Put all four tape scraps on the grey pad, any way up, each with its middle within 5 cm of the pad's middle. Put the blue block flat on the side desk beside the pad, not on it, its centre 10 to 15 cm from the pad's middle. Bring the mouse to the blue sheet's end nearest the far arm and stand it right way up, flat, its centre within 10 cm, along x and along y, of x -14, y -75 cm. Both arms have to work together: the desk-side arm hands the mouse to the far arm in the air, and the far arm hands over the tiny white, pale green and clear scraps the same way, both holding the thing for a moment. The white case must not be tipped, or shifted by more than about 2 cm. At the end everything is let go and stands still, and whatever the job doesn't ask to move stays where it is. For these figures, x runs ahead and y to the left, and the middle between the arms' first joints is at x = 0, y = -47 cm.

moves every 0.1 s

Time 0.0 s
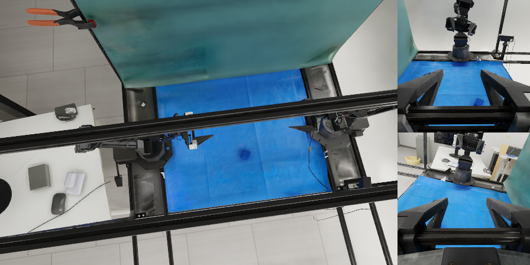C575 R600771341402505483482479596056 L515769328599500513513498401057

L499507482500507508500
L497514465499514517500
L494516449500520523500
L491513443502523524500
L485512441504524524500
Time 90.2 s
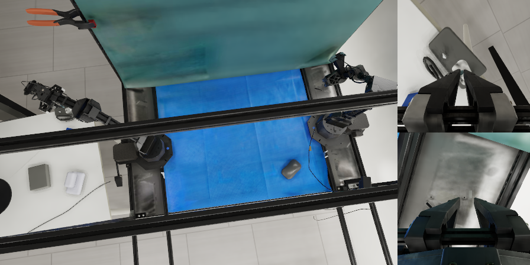C575 R680841426479592532586502551017 L313840378503600500542499591004

L499497498
L500497499
L500497501
L500497501
L500497501
L500497501
L500497501
L500497501
L500498501
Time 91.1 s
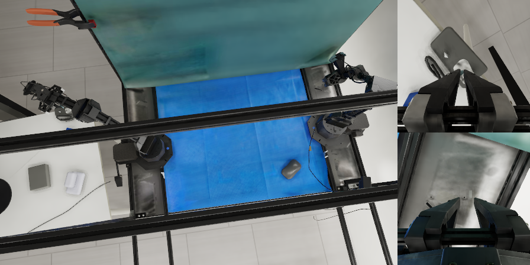C575 R680841426479592532586502550017 L313839377503600500542499591004

hold
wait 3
R501505503 L500509500
R501510505 L500516500
R502512506 L500519500
R502509508 L501521498
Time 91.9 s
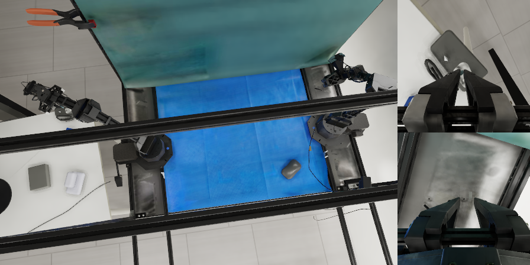C575 R680844427479593531587503550017 L312841378501600501542499591004

R501505507 L502519498
R501501507 L503518498
R502500506 L504517497499499497500
R501501506 L504516498499499497500
R501502506 L503516496498499497500
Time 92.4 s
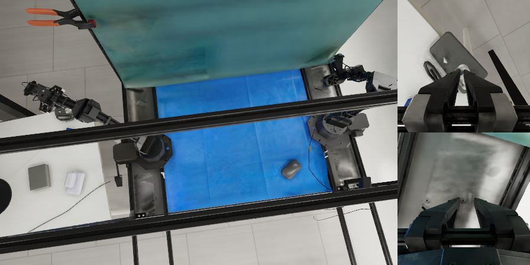C575 R680846427479593531587503549017 L312842378500600502542498591004

R501503506 L503514497
R501503505 L502511498
R501504505 L501506499
R500503504 L500503499
R501502504
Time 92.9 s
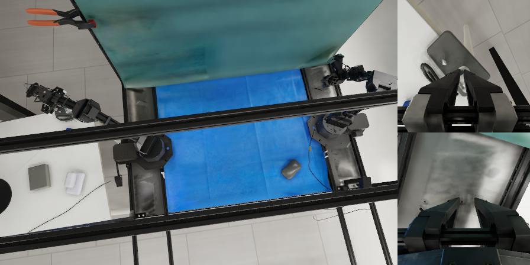C575 R680847427479592532587503550018 L313846377503600500541499591004

R501502504
R500502503
R500502504
R501502504
R501502504
R501502504 L499498500
R501502504
R500502503
R500503503
R501502504
R500502504
R501502504
R500502503
R500499504 L500499500501500500514
R500495504 L500499500501501500513
R501495505 L500499500500500500508
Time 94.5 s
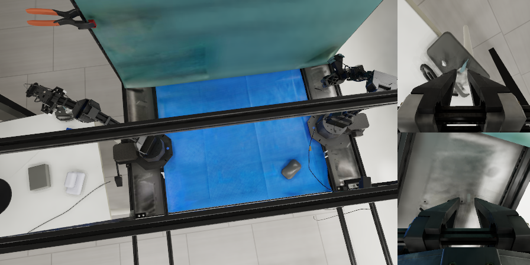C575 R681847427479593531587503549018 L312846378502600501541499591015

R501495506
R501495507
R501496507
R501496507
R501497506
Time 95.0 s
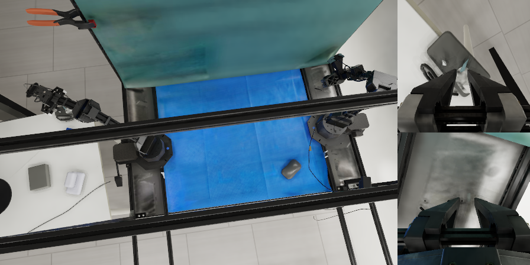C575 R681846427479593531587503550018 L313846377503600500541499591016

R501498506
R500501505
R500503503
R499505502
R499504501
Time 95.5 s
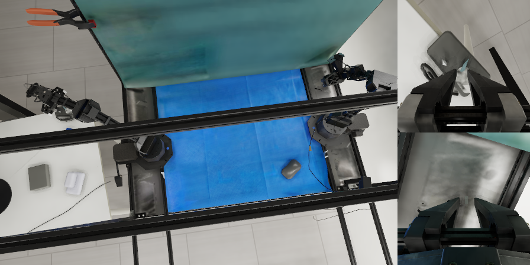C575 R681847429479592532587502550018 L313846377503600500541499591016

R500502501
R498502500
R499502501
R499502500
hold
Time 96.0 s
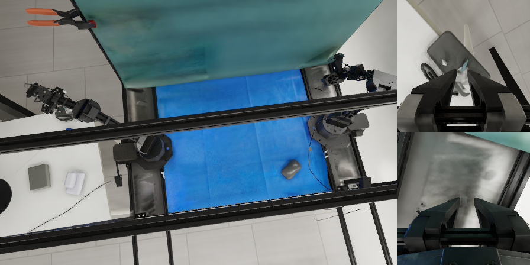C575 R681847429479592533587502550018 L313846377503600500542499591016

hold
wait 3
R499502500500499500495
R499502500500499500495
R499502499499500500492
R499502498499499500493
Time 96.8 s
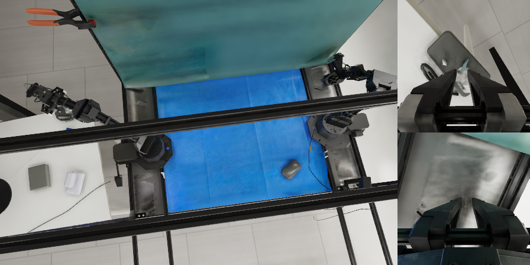C575 R681847429479592533586502550008 L313846377503600500542499591016

R499501499499499500495
R501501499500500500495
R501501499500501499495
R502502499
R501502498
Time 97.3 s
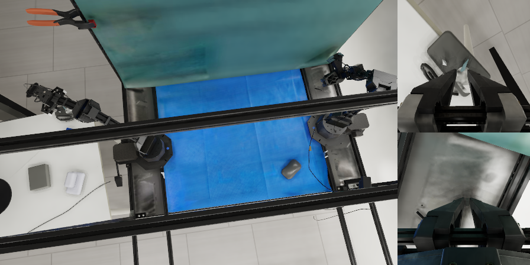C575 R681847429479592533586501551003 L313846377503600500542499591016

R500502497
R500502497499500500505
R500502497
R500502497
R500502497
R500502497
R500502498
R500502498
R500501498
R502484494 L500481500500500500513
R503468491 L500461500501500500513
R495446493 L515445502501502502507
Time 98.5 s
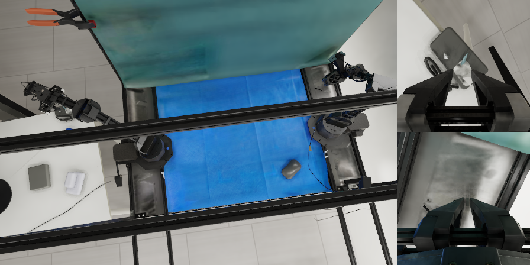C575 R680841427479593531587503550004 L313838377503600500541499591028

R487433497 L529437503502503504500
R467433500 L552448506503506506500
R451439500502497498500 L570465510504509507500
R439448497503496498500 L582479511504511507500
R435454494504495499500 L586486508504512507500
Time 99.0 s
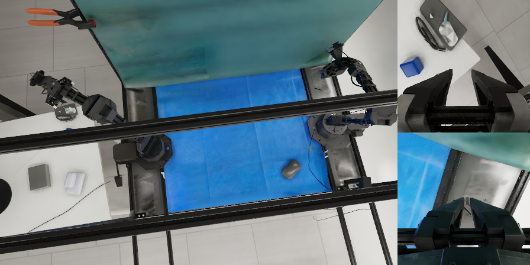C575 R662816425480593531587502549004 L336815379490599507550499587028

R434459488505494500500 L586492503505513507500
R433461484506493501500 L585496499505513507500
R433464477507491503500 L585498495505513506500
R434466472508489504500 L586500493504514506500
R437467465508484505500 L586501492505516505500
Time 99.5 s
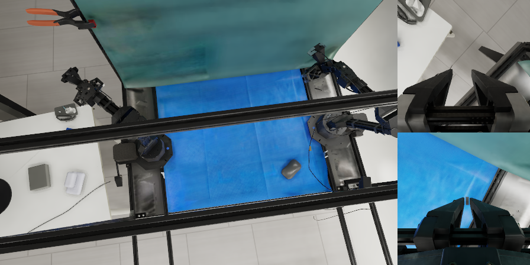C575 R633802413474590534580501560003 L372806378477595521565499576028

R439466461509480506500 L585503491505518505500
R441468456509476508500 L584503496504521504500
R442470452509472510500 L583501504504525503500
R444472450509472512500 L582503515502530501500
R444472447509472514500 L581505523500533500500
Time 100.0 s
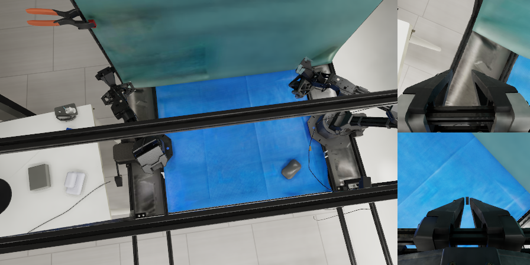C575 R609792391450582529551501586003 L408798381478588542588499547028

R447475443508472514500 L582509522497534499500
R449476440506473515500 L583510518496535499500
R453477437505474516500 L584512509495535499500
R455479435504475516500 L585512503495535499500
R456482433502476515500 L585510493496535500500
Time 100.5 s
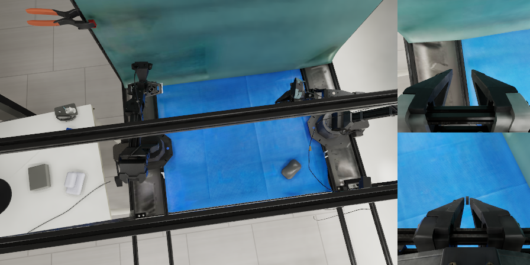C575 R589784363426567508511500599003 L444795387503586551600499496028

R456483432501477515500 L584509486496535500500
R452483436500481513500 L582506478498535500500
R448482440499483512500 L579504474499535500500
R446490459499490509500 L578499471501534499500
R445497478499496506500 L578495471503533498500
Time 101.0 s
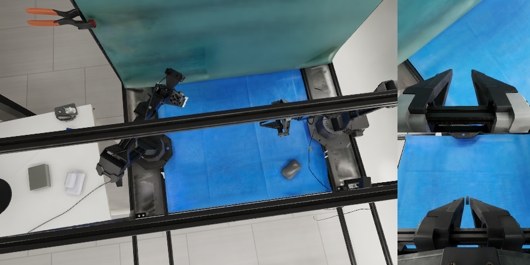C575 R568782338418556488485500599003 L479791376531583547584499446028

R454500490500499504500 L578491470505531496500
R464500496500500503500 L578490468506530494500
R479496498499500503500 L577492465506529493500
R489493500499500503500 L576494462506528493500
R494490501499501503500 L575497457505526492500
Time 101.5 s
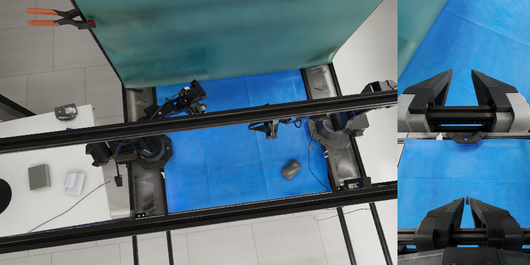C575 R559786336418556487484500599003 L508782363559571539556499417028

R495489501500501503500 L574500453505525492500
R495490502500501503500 L573506451503524491500
R495490501500500503500 L573511449503523491500
R496492501 L567515456502518493500
R498495501 L562517462502515495500
